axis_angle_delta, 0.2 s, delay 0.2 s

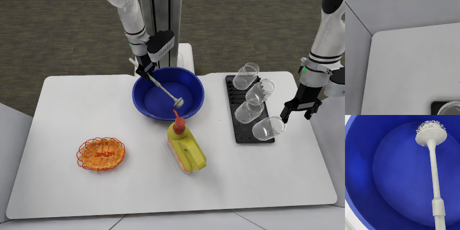R 264 -55 103, 5 8 -100, 76 -65 -1, 15. L 485 426 179, 40 23 -89, 8 -97 -21, 61. Camera 648 13 650, -36 3 -93, 4 100 2

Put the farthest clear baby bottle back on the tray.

right position: 0.1 0.3 0.0; rotation: 0.13 -0.62 0.77 1.2; gripper: 0.0
left position: 0.0 0.0 0.0; gripper: 6.2
